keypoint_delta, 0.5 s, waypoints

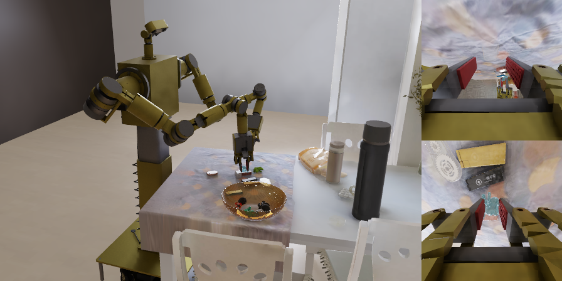R 164 811 1827, 8 96 26, -98 12 -15, 24. L 200 807 2111, -29 64 -71, 92 -1 -39, 52. Camera 871, 0 34 94, 100 0 0

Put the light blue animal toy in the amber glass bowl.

R482357408471512421523502414 L500500500504500498496500502
